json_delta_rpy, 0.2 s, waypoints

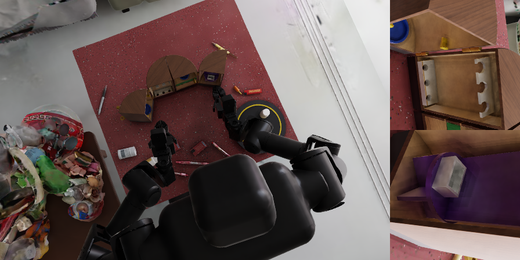R 433 -180 31, 88 -5 -48, -6 -100 0, 0. L 354 96 166, 76 -16 -63, -22 -98 -1, 0. Camera 138 42 1349, 12 -5 -99, -38 -92 0

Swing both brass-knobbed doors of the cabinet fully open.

{"right": {"position": {"x": 22.5, "y": -13.6, "z": 2.0}, "rotation": {"roll": -0.2, "pitch": -0.1, "yaw": -0.5}}, "left": {"position": {"x": -13.1, "y": -5.4, "z": -40.0}, "rotation": {"roll": 0.0, "pitch": 0.4, "yaw": 0.2}}}
